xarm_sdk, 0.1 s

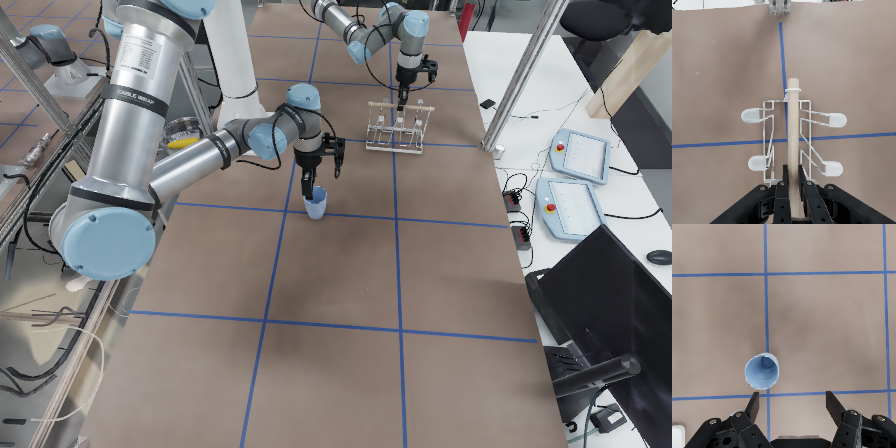R 308 -461 212, 2 -2 -100, -2 -100 2, 88. L 600 -8 180, 0 0 -100, -6 -100 0, 15. Camera 412 -1135 1005, -2 57 -82, 100 6 1
right.set_servo_cartesian([308.2, -460.9, 211.7, 178.7, -0.9, -1.1])
right.set_gripper_position(850)
left.set_servo_cartesian([600.3, -8.3, 180.0, -180.0, -0.1, -3.5])
left.set_gripper_position(141)

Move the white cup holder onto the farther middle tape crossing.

right.set_servo_cartesian([308.0, -460.9, 211.9, 178.6, -0.9, -1.0])
left.set_servo_cartesian([600.0, -7.4, 176.7, -179.9, 0.0, -3.5])
left.set_gripper_position(368)
